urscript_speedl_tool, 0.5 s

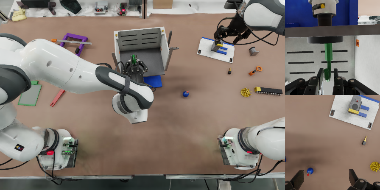R 410 602 497, 0 100 0, 100 0 2, 85. L -52 671 462, -11 0 99, -99 -1 -11, 21. Camera 935, -1 94 35, 100 1 0

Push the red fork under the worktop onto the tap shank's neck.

speedl(in_tool([-0.032, -0.046, 0.034, 0.27, 0.05, -0.09]), a=5) # right
rq_move(30) # right
speedl(in_tool([0.000, 0.001, -0.069, 0.00, 0.00, 0.00]), a=5) # left
rq_move(195) # left
